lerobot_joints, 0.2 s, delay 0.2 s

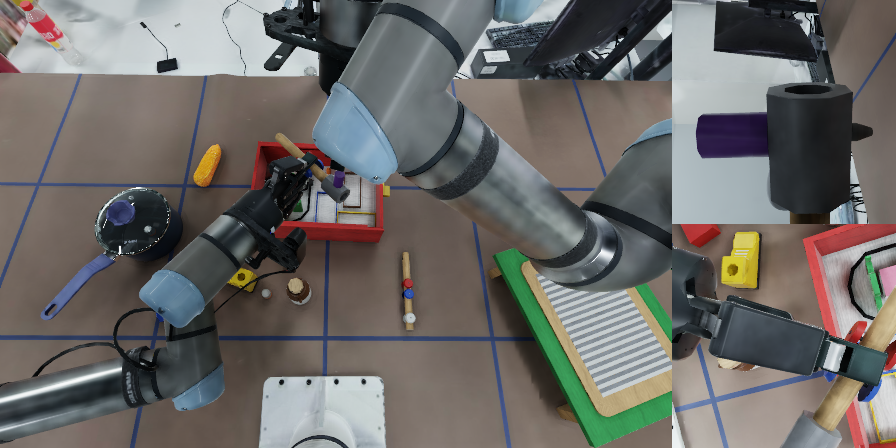R joints 47 -24 97 -137 134 -25, 454 -33 382, -24 6 -97, 93 -29 -25, 30. L joints -18 -120 -98 -161 -52 63, 489 22 298, 81 -55 -21, -19 9 -98, 23. Camera 188 -20 788, 36 -1 -93, 0 -100 1
{"right_j1.pos": 47.3, "right_j2.pos": -24.0, "right_j3.pos": 97.2, "right_j4.pos": -137.4, "right_j5.pos": 133.6, "right_j6.pos": -25.3, "right_grip.pos": 35, "left_j1.pos": -18.3, "left_j2.pos": -119.7, "left_j3.pos": -98.0, "left_j4.pos": -160.6, "left_j5.pos": -52.4, "left_j6.pos": 62.5, "left_grip.pos": 27}

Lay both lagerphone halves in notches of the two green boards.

{"right_j1.pos": 45.9, "right_j2.pos": -29.0, "right_j3.pos": 102.0, "right_j4.pos": -135.8, "right_j5.pos": 130.4, "right_j6.pos": -40.9, "right_grip.pos": 35, "left_j1.pos": -18.3, "left_j2.pos": -119.7, "left_j3.pos": -98.0, "left_j4.pos": -160.6, "left_j5.pos": -52.4, "left_j6.pos": 62.5, "left_grip.pos": 0}
